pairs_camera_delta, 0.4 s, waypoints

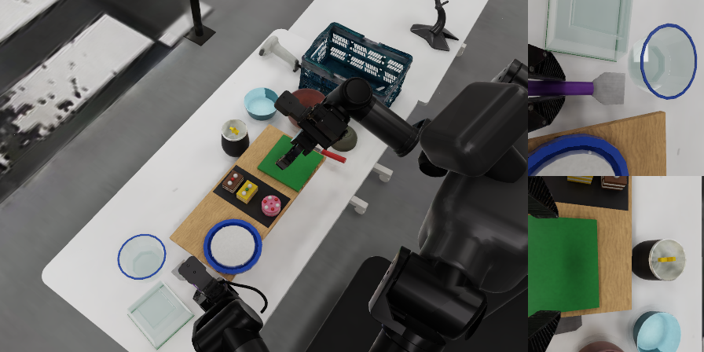R 71 -69 1414, -34 25 91, 58 -70 41, 101. L -154 296 1280, -35 7 93, 67 -68 30, 18. Camera 1332, 0 -51 -86

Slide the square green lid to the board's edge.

R: position x=-29 y=-15 z=+20 rotation rx=+0.0 ry=+0.1 rz=+0.1 grip=-21 | L: position x=+0 y=+0 z=+0 rotation rx=+0.0 ry=-0.1 rz=+0.1 grip=-18
